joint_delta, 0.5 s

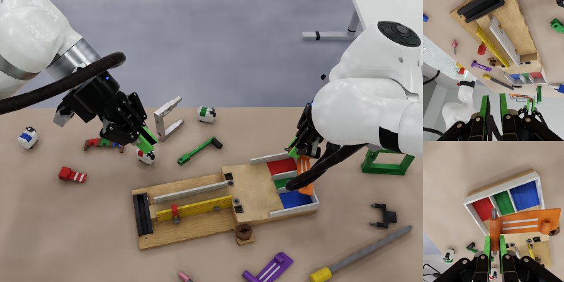R joints 33 -2 -9 -125 17 135 114, 514 -141 134, 10 28 -96, -99 16 -5, 14. L joints -9 4 0 -108 -40 94 -76, 484 166 202, -33 -60 -73, 94 -24 -23, 19. Camera -13 47 836, 62 -1 -79, -2 -100 0

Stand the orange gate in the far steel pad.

R561463539470763634373486 L470304458244320743113499
